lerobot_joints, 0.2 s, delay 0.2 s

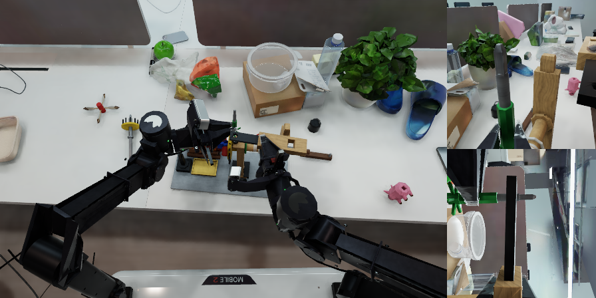R joints 56 64 38 28 43 -89, 299 -85 305, 98 22 0, 1 -7 100, 16. L joints -25 96 59 35 50 2, 366 -14 267, 26 -96 -3, -96 -26 2, 11. Camera -20 -14 863, 48 3 -88, -2 -100 -4
{"right_j1.pos": 56.0, "right_j2.pos": 64.3, "right_j3.pos": 38.3, "right_j4.pos": 28.0, "right_j5.pos": 42.9, "right_j6.pos": -88.6, "right_grip.pos": 18, "left_j1.pos": -24.9, "left_j2.pos": 95.9, "left_j3.pos": 59.2, "left_j4.pos": 35.2, "left_j5.pos": 50.1, "left_j6.pos": 1.6, "left_grip.pos": 13}

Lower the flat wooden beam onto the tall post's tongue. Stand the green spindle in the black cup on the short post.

{"right_j1.pos": 53.5, "right_j2.pos": 67.5, "right_j3.pos": 39.6, "right_j4.pos": 31.9, "right_j5.pos": 40.3, "right_j6.pos": -89.0, "right_grip.pos": 0, "left_j1.pos": -25.0, "left_j2.pos": 97.9, "left_j3.pos": 57.6, "left_j4.pos": 40.7, "left_j5.pos": 51.0, "left_j6.pos": 0.9, "left_grip.pos": 0}
